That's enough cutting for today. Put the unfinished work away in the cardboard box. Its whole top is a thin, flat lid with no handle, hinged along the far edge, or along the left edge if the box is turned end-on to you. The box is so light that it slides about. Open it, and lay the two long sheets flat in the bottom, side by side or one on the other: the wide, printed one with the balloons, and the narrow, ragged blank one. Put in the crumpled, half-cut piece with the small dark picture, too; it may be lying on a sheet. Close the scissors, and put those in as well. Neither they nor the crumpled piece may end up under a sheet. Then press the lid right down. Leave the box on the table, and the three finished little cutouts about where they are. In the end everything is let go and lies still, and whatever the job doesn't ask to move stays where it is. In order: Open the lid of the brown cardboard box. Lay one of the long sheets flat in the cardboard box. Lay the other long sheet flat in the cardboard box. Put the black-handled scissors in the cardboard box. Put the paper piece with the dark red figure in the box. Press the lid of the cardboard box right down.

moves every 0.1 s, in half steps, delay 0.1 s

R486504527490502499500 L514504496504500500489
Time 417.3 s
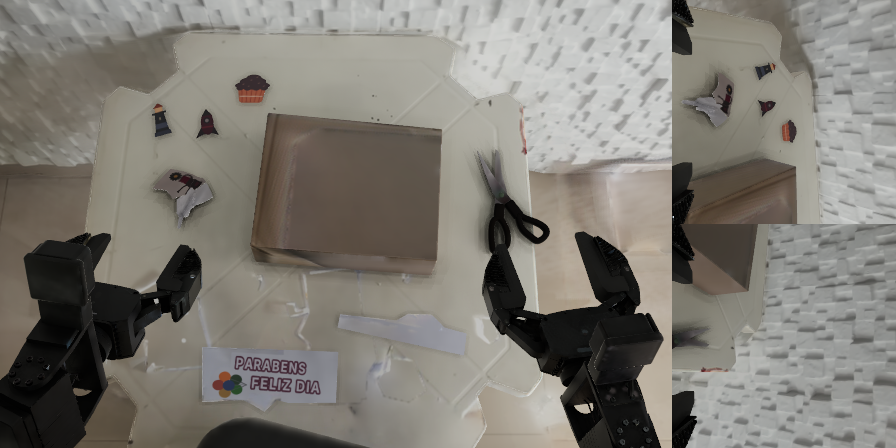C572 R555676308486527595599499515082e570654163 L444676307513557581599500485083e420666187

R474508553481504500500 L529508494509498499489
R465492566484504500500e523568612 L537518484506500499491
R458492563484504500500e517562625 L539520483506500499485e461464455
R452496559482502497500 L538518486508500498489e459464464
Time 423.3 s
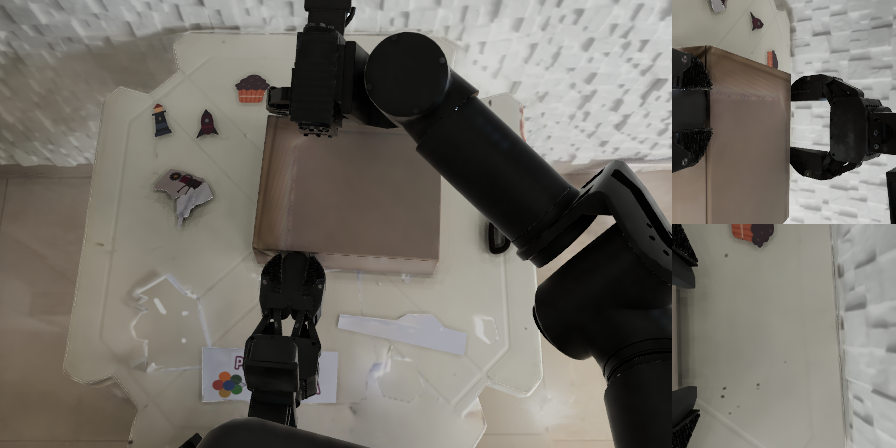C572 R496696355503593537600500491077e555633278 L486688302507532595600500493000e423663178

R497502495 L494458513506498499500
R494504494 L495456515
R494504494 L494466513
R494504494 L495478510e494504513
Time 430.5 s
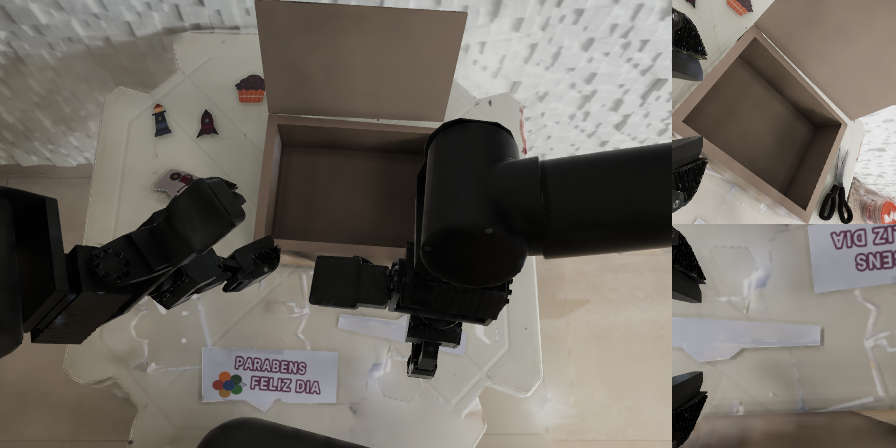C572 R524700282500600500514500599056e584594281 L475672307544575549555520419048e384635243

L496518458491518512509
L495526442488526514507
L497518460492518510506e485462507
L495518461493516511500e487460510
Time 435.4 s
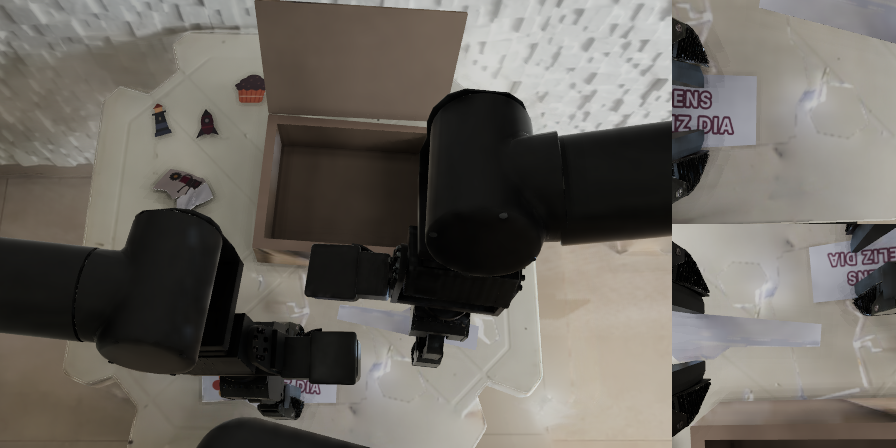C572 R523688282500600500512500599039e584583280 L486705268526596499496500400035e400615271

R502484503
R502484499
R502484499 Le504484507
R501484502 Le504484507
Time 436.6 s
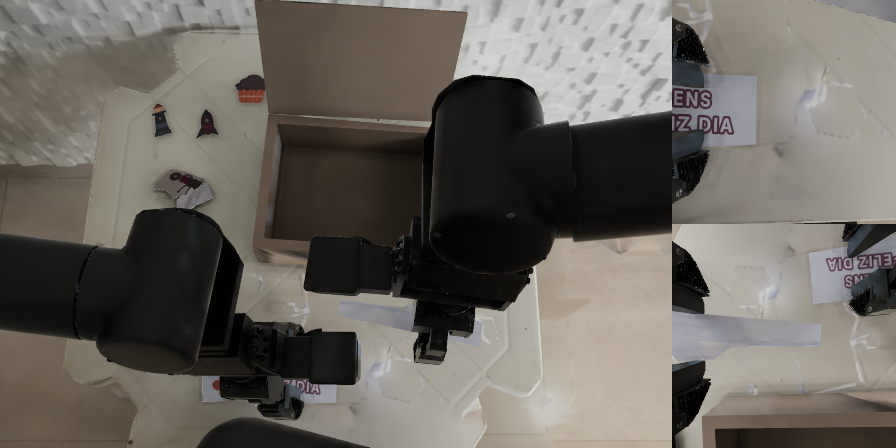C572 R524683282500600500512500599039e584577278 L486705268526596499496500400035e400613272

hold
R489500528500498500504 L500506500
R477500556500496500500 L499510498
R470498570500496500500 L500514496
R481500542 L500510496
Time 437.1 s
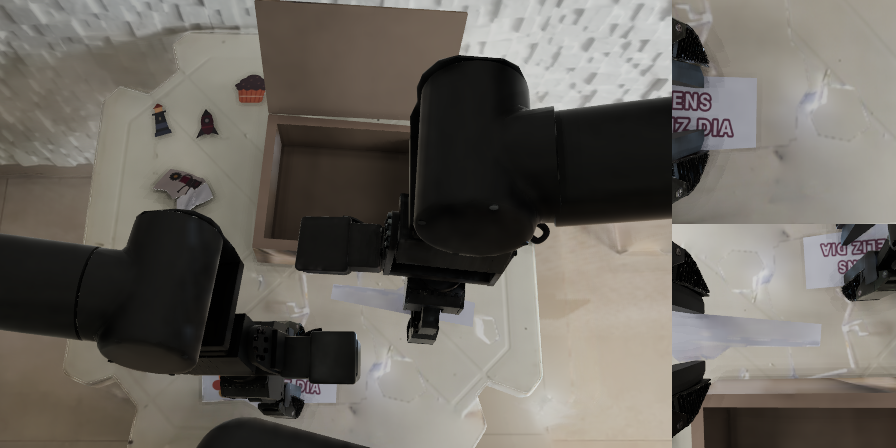C572 R521683289500600500509500600039e581578280 L486706268526596500497501400035e400613272

R481500542500498500500 L500506496
R479502557500494500500e469490507 L501506497
R470500570e462488507 L501508497
R485500544500498500500 L501506497
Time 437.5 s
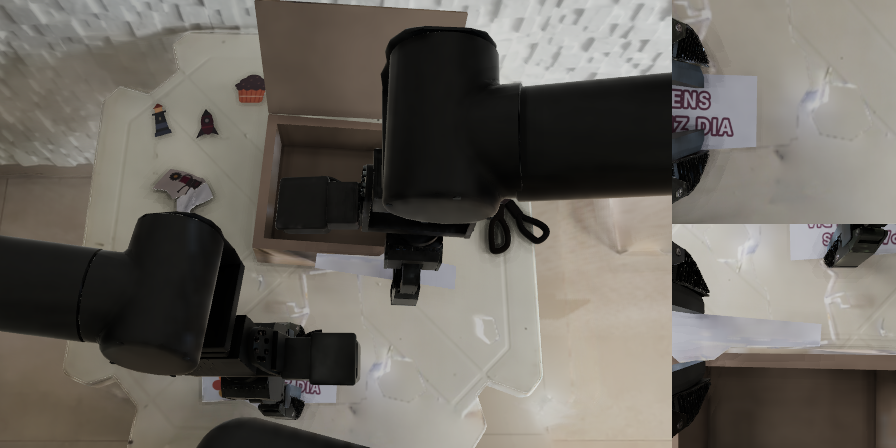C572 R516683299500600500505500600039e575578282 L486707268526596500496501400035e400614272

R485502544500498500500 L498506497
R479506557500496500500 L498506497498496501500
R472508570501496502500 L498506497498492501500
R486508543 L498506497
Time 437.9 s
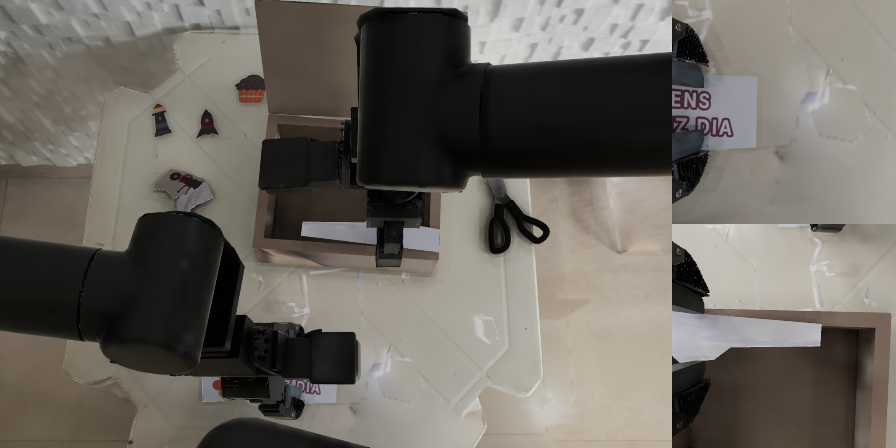C572 R512684310500600500502500600039e569578283 L486707268526597500498500400036e400614272

R488516542500498500500 L498506497500488500500
R481524554499494498500 L495506496500478500500
R477530563500494500500e463540513 L495506496497474499500
R489520539e485536509 L497506495497484499500
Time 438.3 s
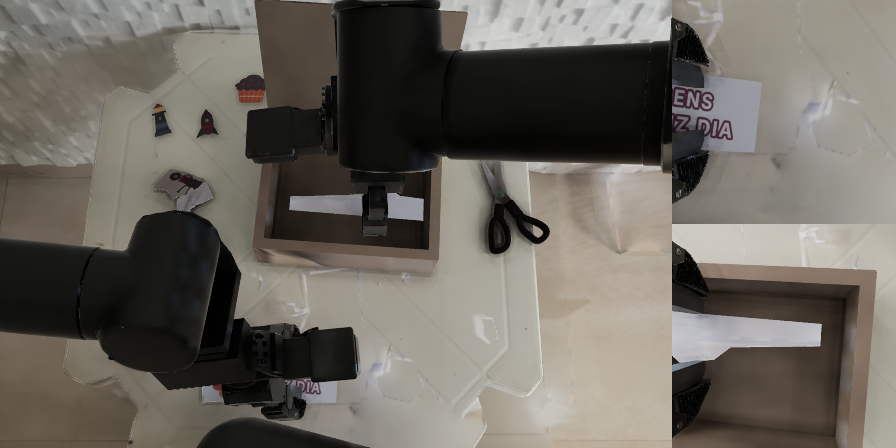C572 R508687321500600501498499600039e563580284 L486707268526597503509501400036e400616271

R493540511 L497506495498484501500
R492558507 L495506496498476501500
R495576508497498499500 L495506496497472499500
R500562504 L494506494497468499500
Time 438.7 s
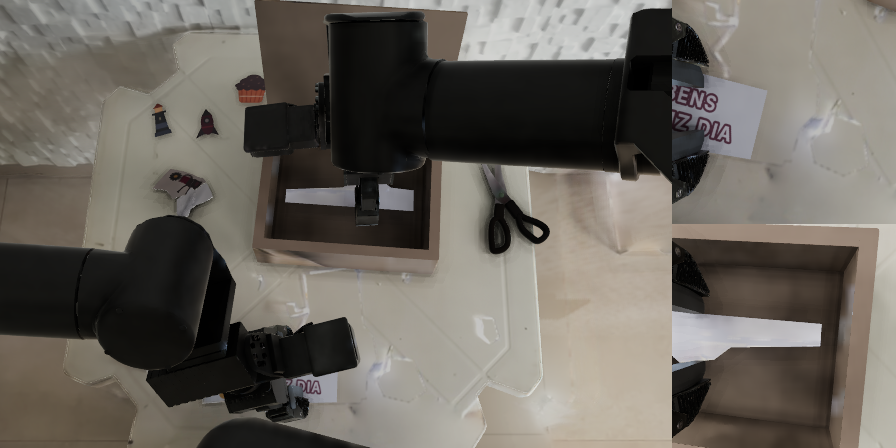C572 R506696325500600501497499600039e560588286 L485707268525597507523501403036e398617269

R503546501e504550502 L491506494498462501500
R501528502e510542501 L490506492498460501500
R498518492 L490506492498462501500
R497506499499502503514 L491506489498462501500
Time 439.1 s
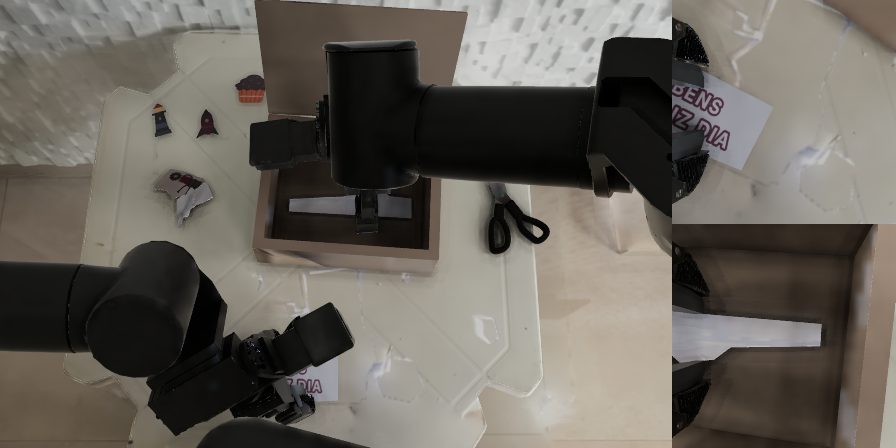C572 R507704325500600500496500600039e560596287 L484707268523596513548501412036e395621266

R502502503501502502512 L491506489497460499500e481532469
R501498502500502500509 L492506486497460499500e482534466
R500494500 L492506486497462499500
R498464501 L494506487497466499500
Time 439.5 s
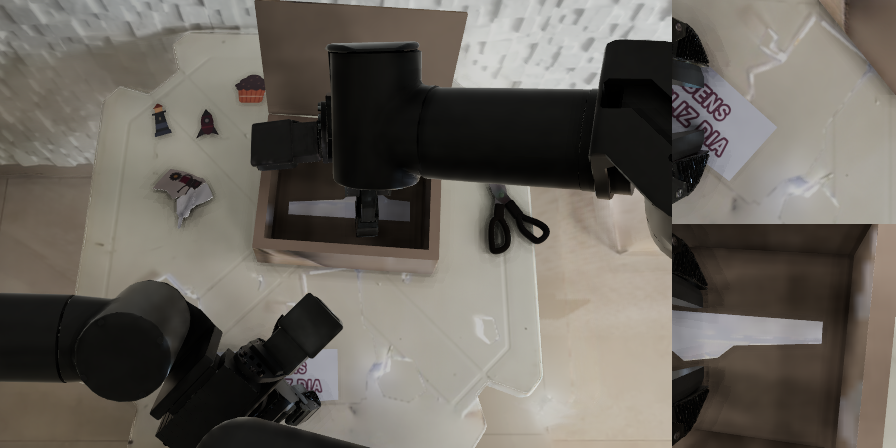C572 R507705325500600500497500600049e560597287 L483707268518596519571501430036e392625261

R499436503e518478499 L494506487497470499500
R499430505e520476498 L496506489498474501500
R495432499 L496506489498474501500
R496428500 L496506489497474499500
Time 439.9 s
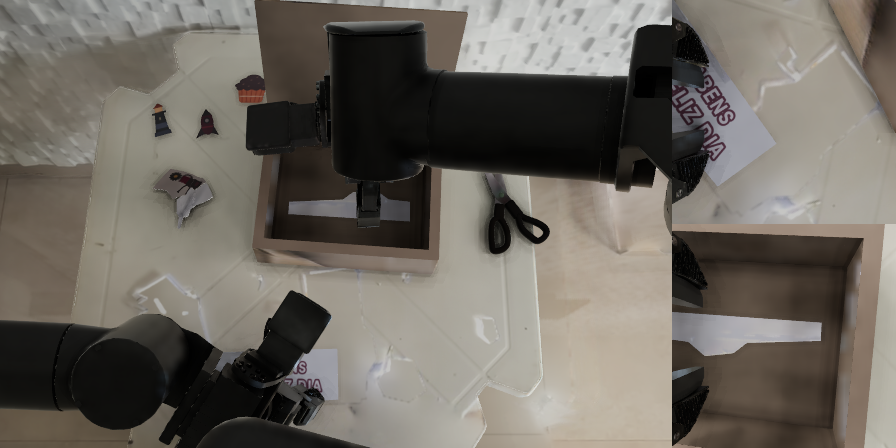C572 R507694325500600499497501600049e562593286 L482707267514596523584501446036e391629257

R498430504 L497506490497476499500
R499460503 L496506489498470501500
R500486500 L496506489498464501500
L497506488497460499500e509524492
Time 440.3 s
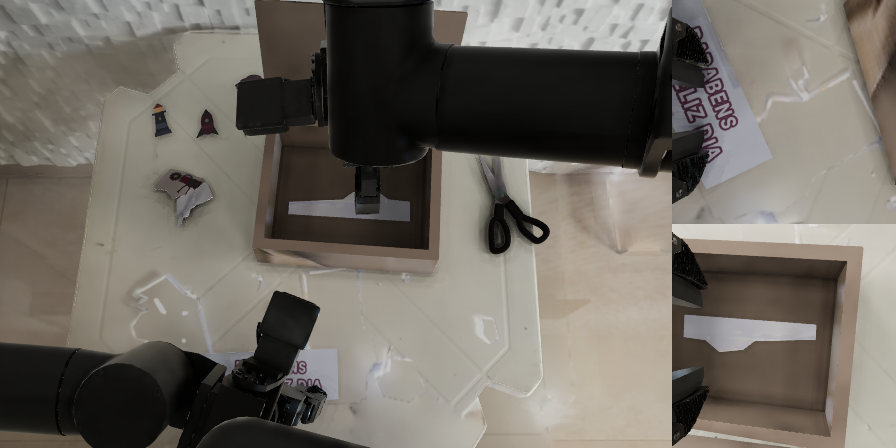C572 R506684325500600500497500600049e563586286 L482707266509596525594500465036e391633255

Re505510501 L497506488497460499500e513524494
Re505510501 L498506485498462501500
L499506482498462501500
L499506482498464501500
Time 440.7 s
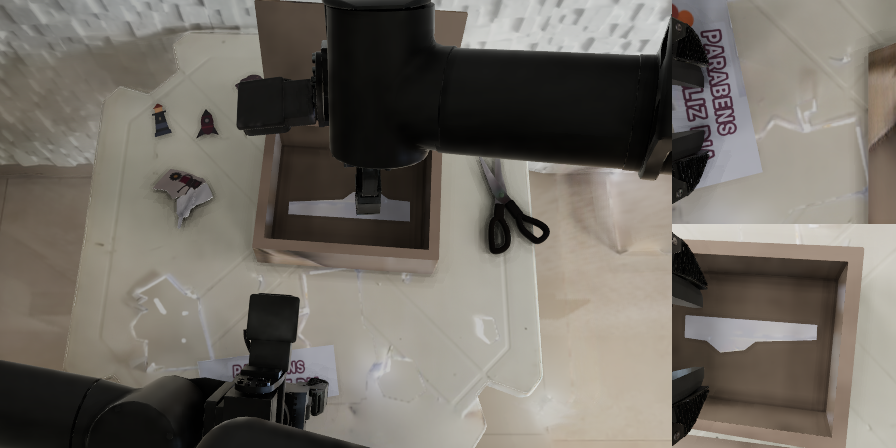C572 R506684325500600500497500600049e564587286 L482707265502596527600499495036e396635257

L495506484499466503500
L493498485498484504514
L492490484498500504514
L495492461491510501522e509470518
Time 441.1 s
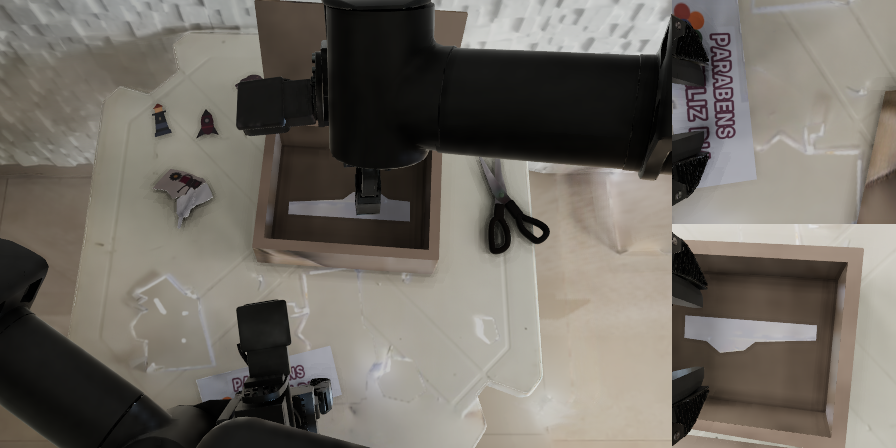C572 R506683325500600500497500600049e564587286 L481707263496597526599500514041e408626272

L497496437483518499516
L494500448486516499510
L494500452486514499515
L497500448484516500512e508476514
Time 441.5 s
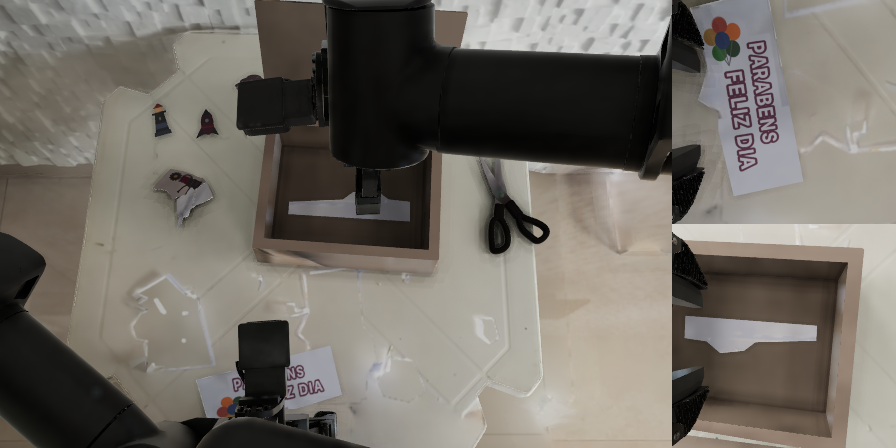C572 R506683325500600500497500600049e564588286 L480706253498599517600501504061e408622274

L497500448486514499509e513472518
L498498473493510500500
L497500476493508500512
L501498474493508500511
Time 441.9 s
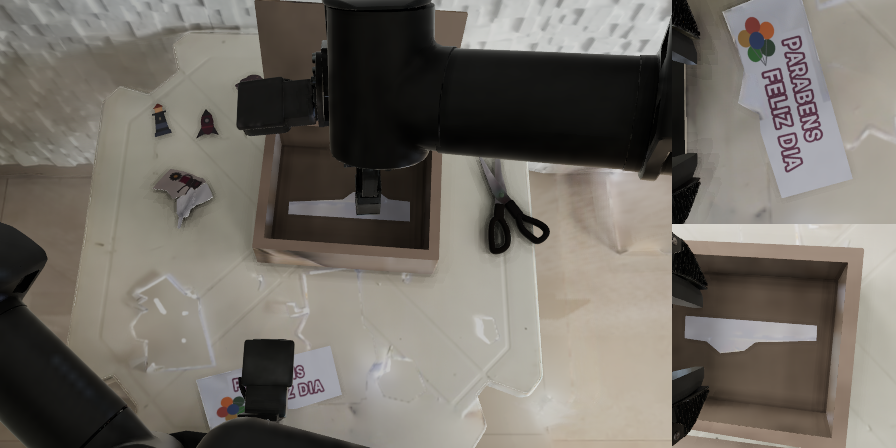C572 R506684325500600500497500600049e564588286 L480707245499600508600501496072e409618276

L501498474493508500509e513484511
L501500478495506499505e515480514
L498500485496506500500
L497500483495504499500
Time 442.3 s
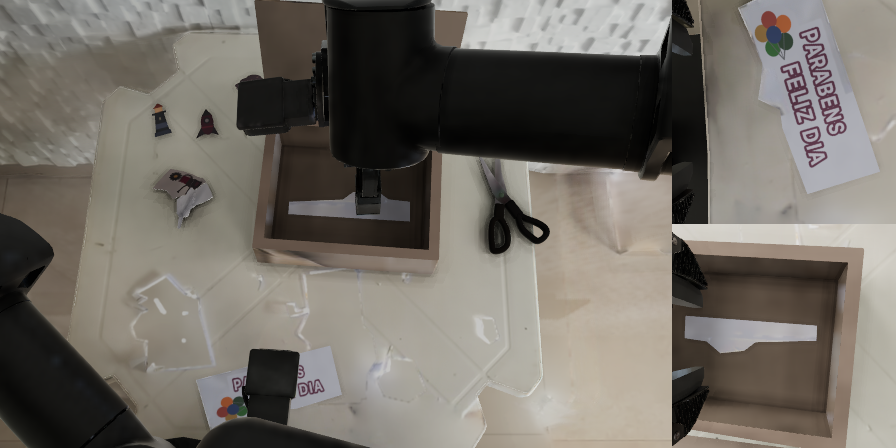C572 R506683325500600500497500600049e564588286 L479707240499600504600501491082e411616278

L501498483496504498500
L500498484496504500500e510490508
L501500486496506500500e512488509
L501498495
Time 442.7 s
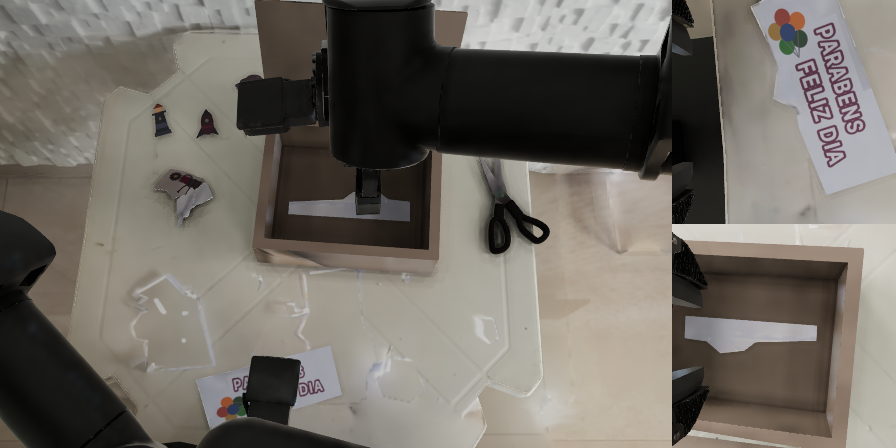C572 R506684325500600500497500600049e564588286 L479707237499600501599501488082e412616278

L500498496
L502498496
hold
hold
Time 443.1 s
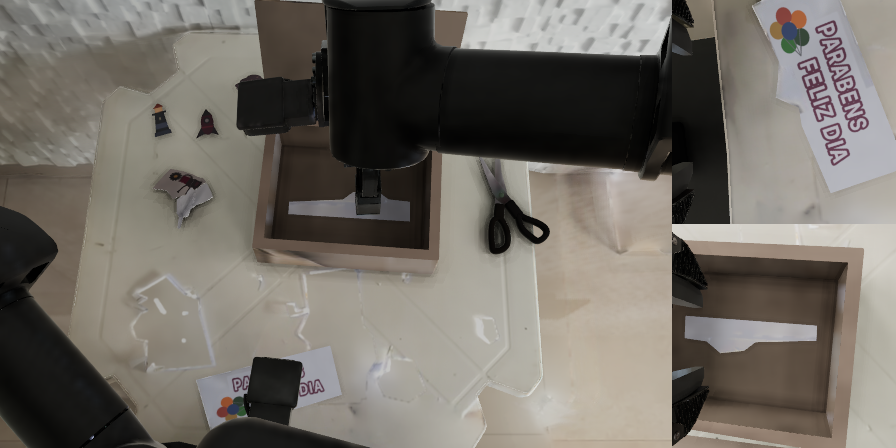C572 R506684325500600500497500600049e565588286 L479707237499600500599501487082e412614279

hold
R523502500501514502500 L494500509499514498500
R546504498502530503500 L485502518499530498500
R556504496503536505507 L477504535502534499500
R550502493503534505507 L478504537503536501500
R550500493503534505508 L477504535503536501500
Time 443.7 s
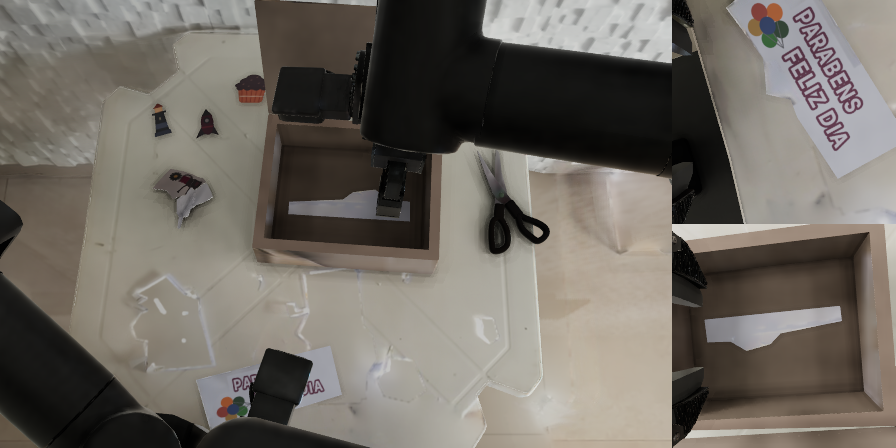C572 R516684325498600502518498598052e573592285 L477707239501600499594499467082e409605279

R550500493503536505505e546522487 L478502534501536502500e485456495
R550502493501536506506e546518484 L476502533501534502500e487462494
R556500504505536504505 L482502536501534497500
R557506501503536505507 L478504534502536499500
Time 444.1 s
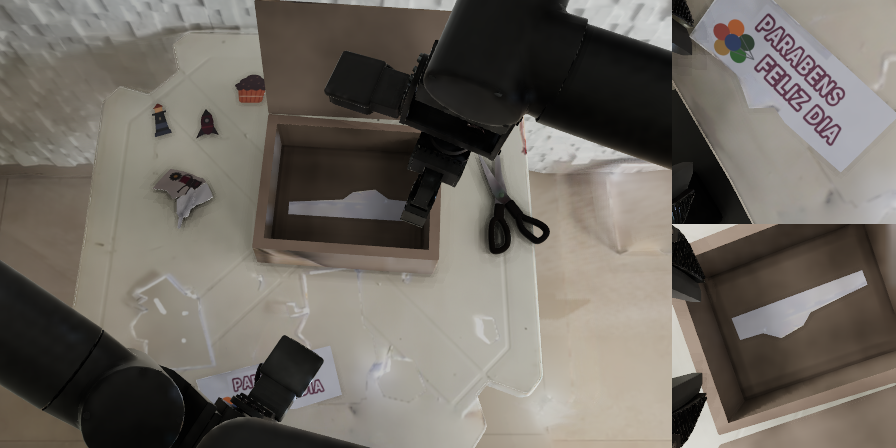C572 R527684323496600505542497591059e582598282 L473707244501600498582498443082e408596279

R553508499501536506505 L477504535503536501500
R555510502503538505507e550490475 L479504531500536500500
R556512504505538504505e552476471 L477502532500536500500
R565514503504538500506 L477502532503536501500e502480499
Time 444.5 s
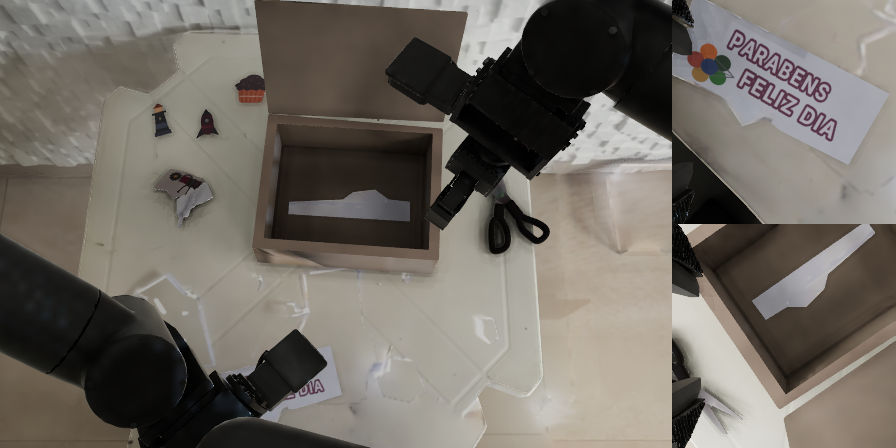C572 R537686322493599508564498577066e593601277 L469708250502600497564497424082e410588279

R559518497503536501505 L477504532503536501500e501486497
R555522497502536503500 L483504529500534500500
R551526495502536503500 L482502532500536500500
R532520495501520502500 L489500521502522499500
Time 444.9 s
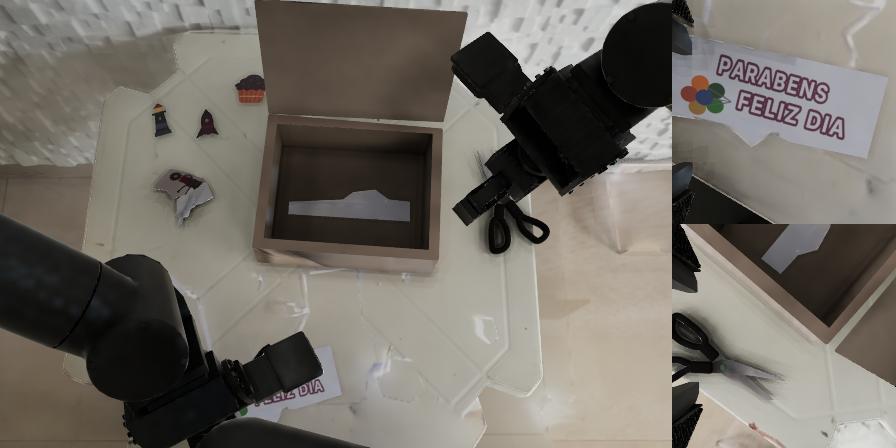C572 R548689322494599512582498557071e603601270 L464709255501600497542497410082e411585279

R521522497501516502500 L489500521502518499500
R518524499502522503500 L486502515500522500500
R526528496501524502500 L485502521501522502500
R514518496500512500500 L492500510500512500500
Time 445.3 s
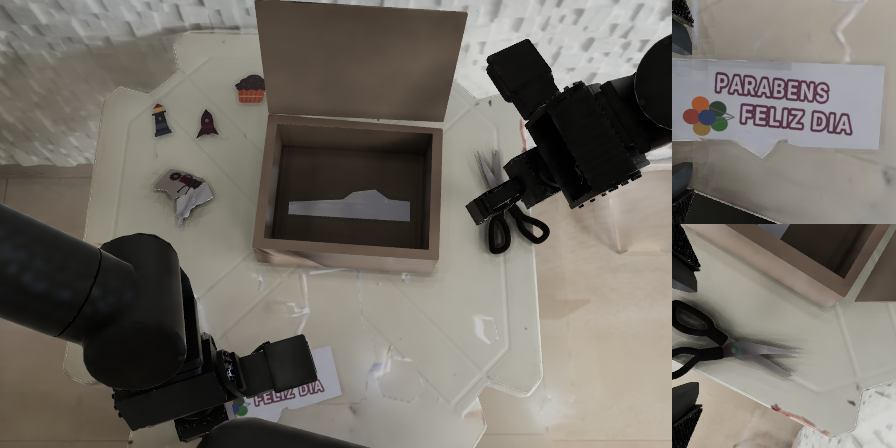C572 R554694322494599514590499544072e608603266 L462709259501600497528497404082e412582279

R508516498501510502500 L497500507e492504498
R504518500501512502500
R505518497500512500500
R503516498500508500500
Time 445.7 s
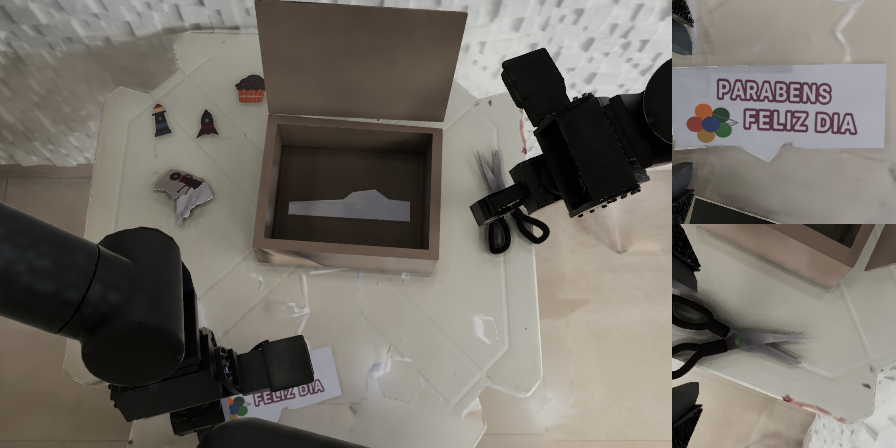C572 R555697322494599515593500536072e610605263 L462709260501600497524497403082e411582278

R504516500501508502500
R504516500501510502500
R503516498500510500500
R503510498
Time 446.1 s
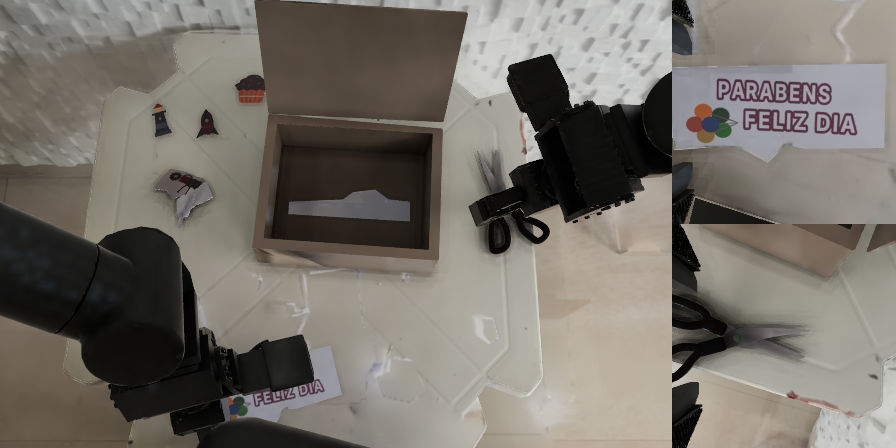C572 R556700322495598516595500530072e610606262 L462709260501600497524497403082e411582278

R502504499
hold
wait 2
L497510499
L497522499
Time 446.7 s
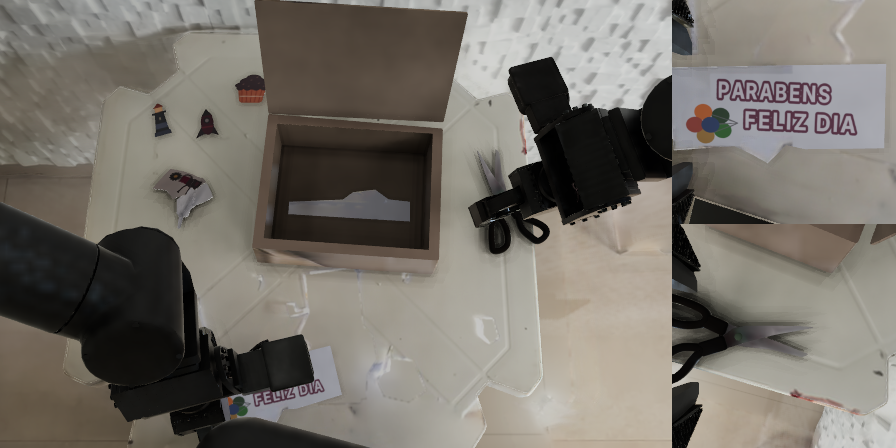C572 R556701321495599516596500529072e611607262 L462710260501600497524497403082e411583278

L498520497
L498512497
L501506490500498500500
L501502483500494500500
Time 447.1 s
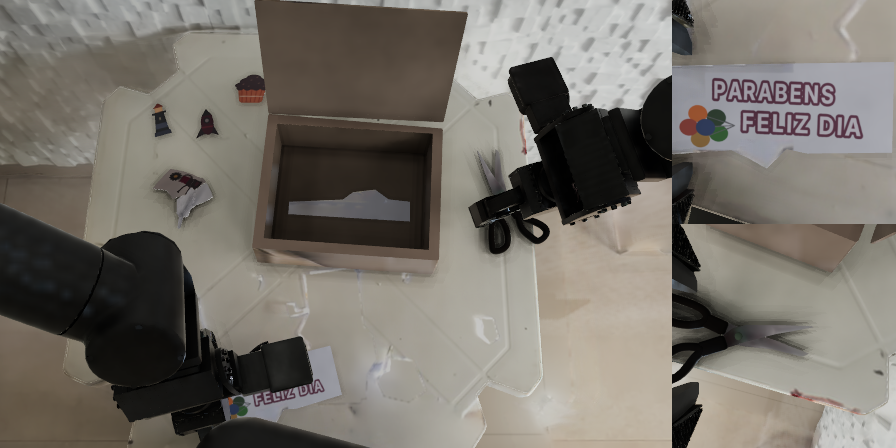C572 R556701321495599516596500529072e611607262 L461712260501600498524498403082e411585279

L504502472498484501500
L504500465498476501500
L506500464497470499500
L507502461497466499500e469534488
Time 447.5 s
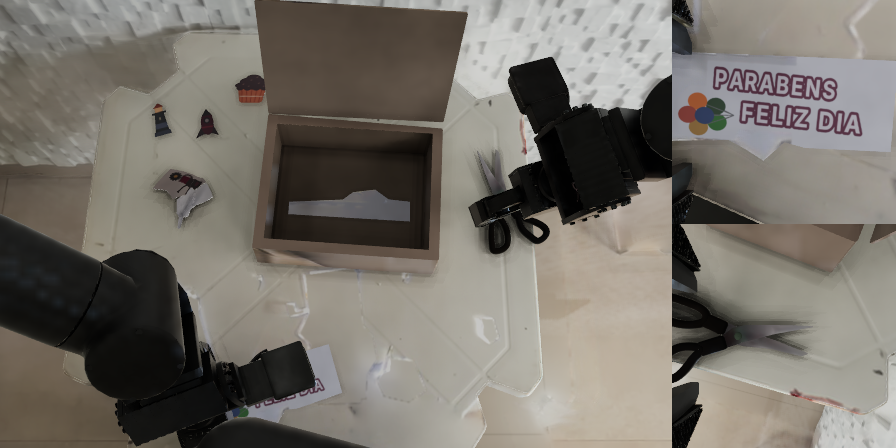C572 R556701321495599516596500529072e611607262 L462712256501600499537498407083e410588279

L506502475497480499500e479526492
L509500472497484499500
L509500472497480499500
L509500469497478499500
